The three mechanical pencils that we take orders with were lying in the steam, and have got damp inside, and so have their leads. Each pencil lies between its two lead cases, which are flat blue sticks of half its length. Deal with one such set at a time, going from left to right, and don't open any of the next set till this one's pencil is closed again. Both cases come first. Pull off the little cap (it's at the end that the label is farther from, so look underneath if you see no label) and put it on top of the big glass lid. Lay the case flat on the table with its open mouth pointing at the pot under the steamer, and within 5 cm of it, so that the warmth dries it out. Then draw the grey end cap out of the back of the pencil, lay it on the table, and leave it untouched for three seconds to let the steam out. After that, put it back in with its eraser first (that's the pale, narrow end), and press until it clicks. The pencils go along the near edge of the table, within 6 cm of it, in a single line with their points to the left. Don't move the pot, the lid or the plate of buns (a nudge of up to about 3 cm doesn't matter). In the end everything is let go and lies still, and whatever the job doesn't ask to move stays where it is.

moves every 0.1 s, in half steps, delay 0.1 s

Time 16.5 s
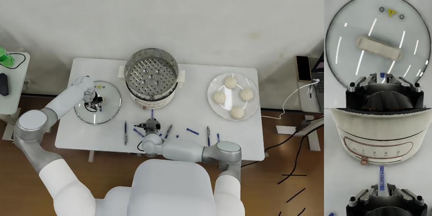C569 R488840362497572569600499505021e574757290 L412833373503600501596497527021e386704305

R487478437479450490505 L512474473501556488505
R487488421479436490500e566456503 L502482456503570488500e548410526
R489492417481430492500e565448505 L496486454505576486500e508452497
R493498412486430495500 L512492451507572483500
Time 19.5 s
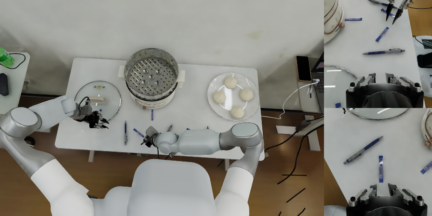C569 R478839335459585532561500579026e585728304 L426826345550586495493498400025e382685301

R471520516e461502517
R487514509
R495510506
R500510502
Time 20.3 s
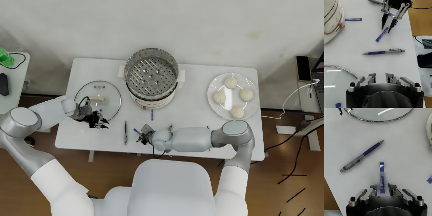C569 R472844338458585532561500579026e578730306 L426826345550586495493498400025e382685301

R506514496
R508514495
R508514495
R508514495
R507514493
R509514493
R509514493
R509514493
R509514493
R509514493
R509514493
R509514493
R509514493
R509514493
R509508493
R509502493
R507502493
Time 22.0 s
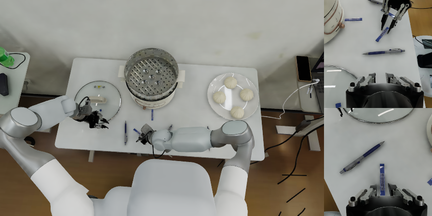C569 R472844339458585533561500579026e578730306 L426826345550586495493498400025e382685301

R508502497
R506502500498502500473
R506504500498502500473
R506502502500500500483
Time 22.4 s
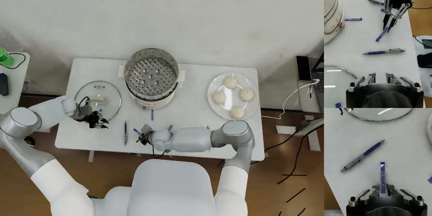C569 R472844338458585532561500579013e578730306 L426826345550586495493498400025e382685301

R504502500500500500491e498494504
R504490500500500498491e500486506
R502476500500500498491
R500456504500494500491 L530502498
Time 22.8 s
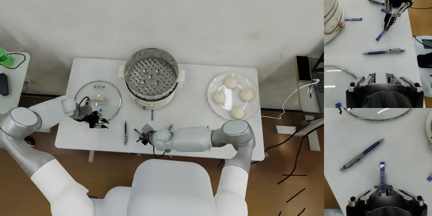C569 R473843337459586531561500579010e579728307 L426826345550586495493498400025e382685301

R507444507500488500491 L558504495
R526450520500464498491 L602506492
R540464525500442498491 L626508490
R564480543504438498491 L637510483e528518528
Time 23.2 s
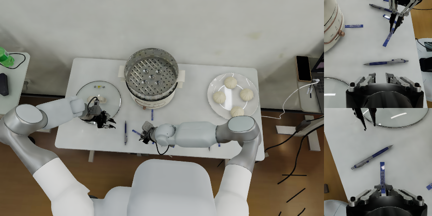C569 R474834336453586520543503590010e582719308 L439827346550587496494499400025e386685304

R564486545506436500491e501422512 L627510482e526526524
R549492534504456500490e495452508 L587508487
R530496528504478500490 L553504490
R507498509502490502490 L516506497
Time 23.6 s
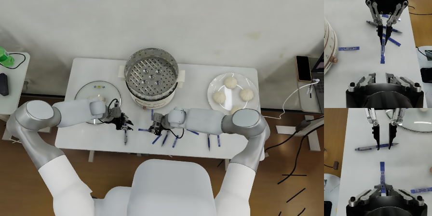C569 R484832342448585503508501600010e583707310 L461828343550586495493498400025e391688309

R504500504 L506504496
hold
hold
hold
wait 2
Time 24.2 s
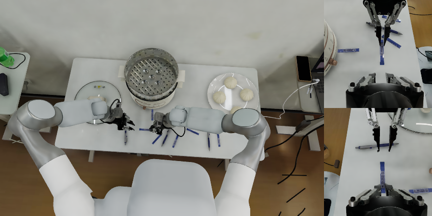C569 R484832343448585502505500600010e583706310 L462828343550586495493498400025e392688310

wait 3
L502502500
L506504500
L520508496
L534510493
L537512491
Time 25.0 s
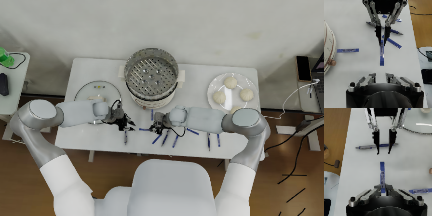C569 R484832343447585502505500600010e583706310 L464830343550586495493498400025e393689311

L533512491
L522506494
L512500497
L506500500500500500474
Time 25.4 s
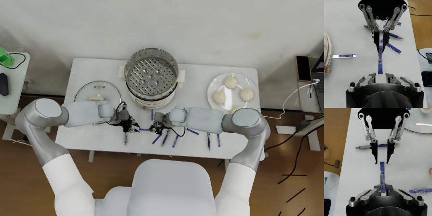C569 R484832343447585502505500600010e583706310 L469832341550586495493498400025e396691313

L504500502500502500474
L504500500500502498483
L502498500500500498491e494504497
R504500502 L498498500500500500491
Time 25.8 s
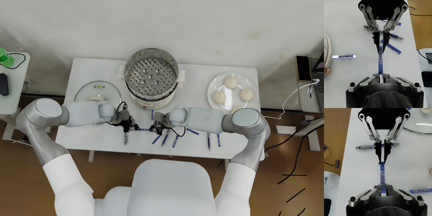C569 R484832342448585502505500600010e583706310 L469832341550586495493498400009e396691313

R508500501 L494498500500500500491
R514500501 L486500501
R520500500 L480500502
R520500500 L482500501
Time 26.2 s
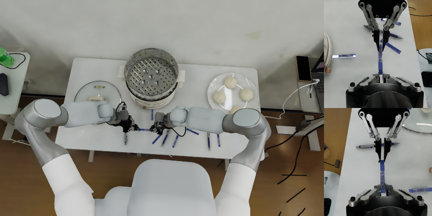C569 R486832343447585502504500600010e583706310 L468832341550586494493498400009e395691312

R514500497 L486498505
R508500497 L493496507
R504500498 L495498506
L496498504
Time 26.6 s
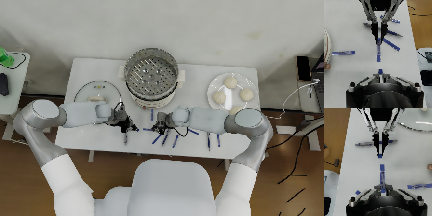C569 R488832343448585502505500600010e585705309 L466832341550586494493498400009e394691311

L496498504
L496498504
L496498504
L498498504
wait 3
R502502502498508498490 L490498505500498500491
R504502506498514496490 L479496510500496500491
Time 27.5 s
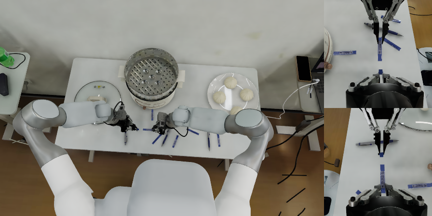C569 R488832343448585502506501600010e585706309 L466832342550586495493498400009e393691311

R507506517495536490490 L440492531500484502491
R510510523493558487490 L410488548500474504491
R508510523495568488490 L385486562500468504491
R510512523497574492490 L381484564500468504491e440506449
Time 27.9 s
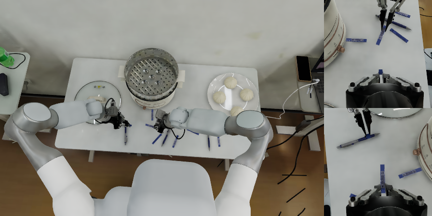C569 R491833348458589516537501593010e586709308 L453830348550587501505498400009e387690306

R512516521500576496490 L377484568502466502491e439514447
R512518519500576500490e489556493 L381484568502466500491
R510518519504576504490e483558491 L381486564500466500491
R508516521508574505490 L377486564500466500491
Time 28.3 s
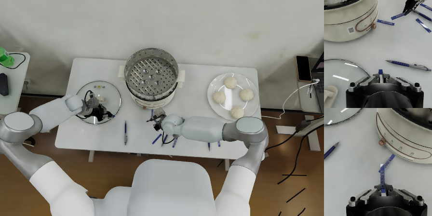C569 R496835355475590537581498558010e587720306 L429826360548587512528498404009e377691297

R501522512509562507490 L381490564502466500491e469526466
R499526512509550507490 L385496560502468498491e474532472
R497530512504528506490 L421520541502478498491
R493534511500510502490e483540489 L448542526502488500491
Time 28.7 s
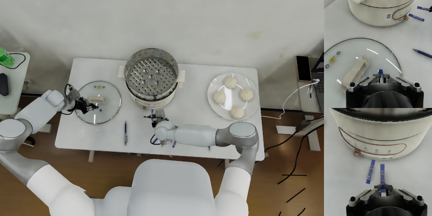C569 R497838360489585551598500521010e583731304 L407824372545586523548498412009e373695292

R495528512e487530491 L483560507
R495524508 L494564500
R496514502498500500514 L502548498
R498506500500500500513 L500530498
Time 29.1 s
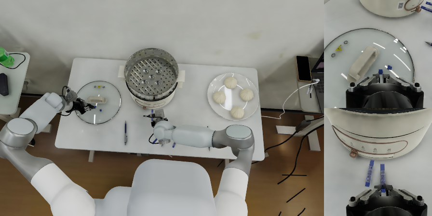C569 R497843362491585551598500518011e580736303 L403835374544586525551498414009e375702296

R496502498500500500511 L502512502500498500514
R496504498 L504506500500498500514
R498502498 L504504500500500500512
R498502498 L504504498
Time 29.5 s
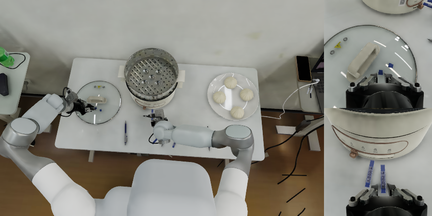C569 R496843362491585552598500518021e580736303 L403836374544586526552499414020e376704296

L504504498
L504502498
hold
hold
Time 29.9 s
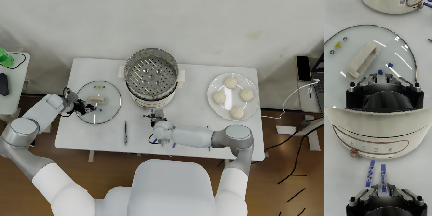C569 R496843362490585551598500518021e580737303 L403837374544586525552499414022e376704296

hold
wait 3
R500490500 L500492500
R500480500 L500482500
R499466492498494502500 L502466500500506502500
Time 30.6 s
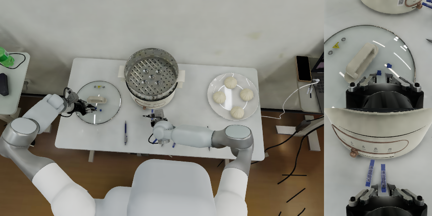C569 R496843362491585551598500518021e580736303 L404836374544586525551498414022e376703296

R501456488498488500500 L506458496502512506500
R503462462494462500500 L527468486507534517505
R499470434490438501500 L544484472510554525505
R515480418492428501500e576446476 L565494467508568525500
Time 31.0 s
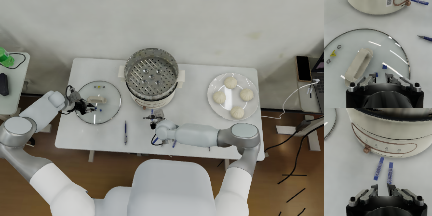C569 R493836355480587544592502538021e586730302 L406831371539590520535505407024e376697296

R515482416496424504500e570444474 L567500464506574526500e528476528
R517490410501424510500 L565502463506576526500e533482529
R517490412505424512500 L569500462504576522500
R517490410511426515500 L569500462499578518500
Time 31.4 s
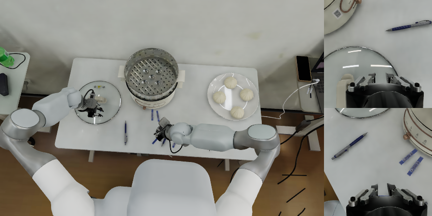C569 R493833337455586524557507582021e598720298 L417832364528596506481511403026e382692302

R513488411514428521500 L563502463497578516500
R514494421513442517500 L557506461497578514500e553494538
R515496441513456515500 L559506459495580510500e553500536
R505496465507476509500 L563506459491578507500
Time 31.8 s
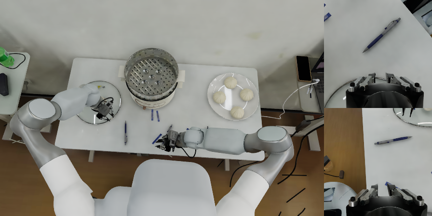C569 R493831321436577506512502599021e605713295 L430832358516598492429505429026e395689311

R509502489500492502500 L563506459489578507500
L557506463486574503500
Re505504494 L554508467486570501500e554526528
Re505506494 L535506481492546499500e529524516
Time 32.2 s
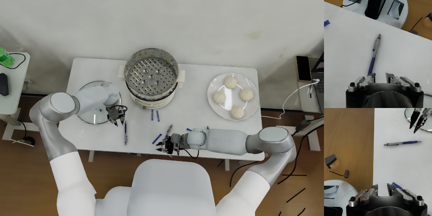C569 R494831318434575503505501600021e606712294 L443834350503597477402498478026e407690318

L523504490494524498500
L506500500498510500500
hold
hold
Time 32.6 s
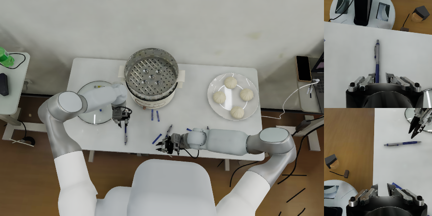C569 R494831318434575503505501600021e606713293 L447834348499596473400498496026e412693320

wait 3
L500506494
L503510488
L508520475
L509528467
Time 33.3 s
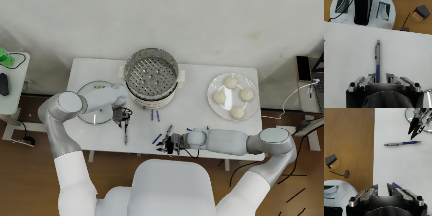C569 R494831318434575503505501600021e607713293 L448836347500597474400498495026e412693320

L508532471
L504532480
L501524490
L500514496
